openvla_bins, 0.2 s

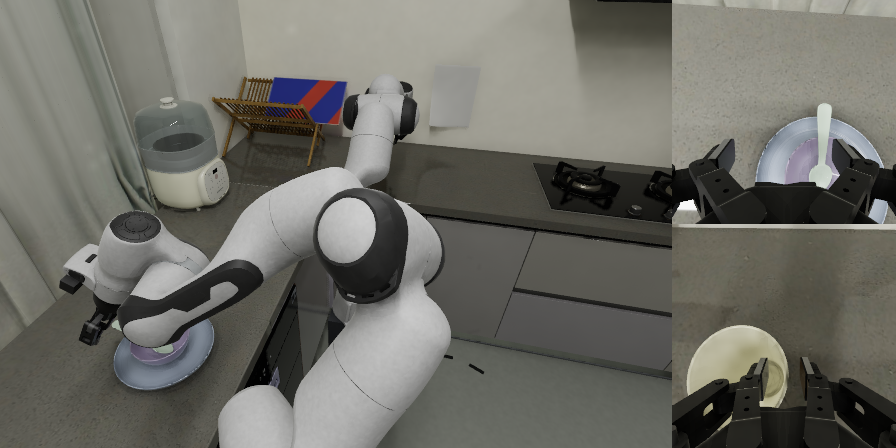R 249 -381 1706, -2 41 91, 99 14 -4, 30. L -477 206 784, -50 62 60, 20 -60 78, 85. Camera 816, 0 -81 -58

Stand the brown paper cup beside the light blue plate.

128 128 128 128 128 128 88 127 127 122 128 128 128 255
